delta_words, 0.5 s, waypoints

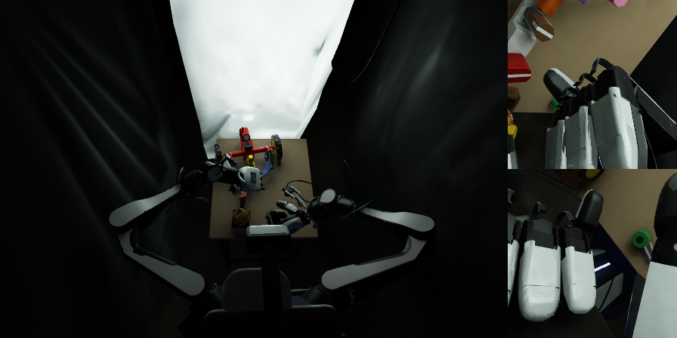R 83 1065 408, -22 89 40, 67 -16 73, 48, tips 48 107 63, 49 34 70, 27 74 -2, 39 71 -18, 48 69 -36. L -34 1053 489, -7 97 -25, 95 14 27, 31, tips 33 -107 65, 36 -42 72, 25 -74 9, 40 -72 -4, 57 -69 -15. Camera 1163, 1 87 49, 100 -1 0

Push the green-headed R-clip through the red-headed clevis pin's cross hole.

R right 13 down 22 away 9 tipnear 14 cw 8 tipright 4 close 8t500497500i500502499r500500500l500500500 L right 0 close 2t500500500
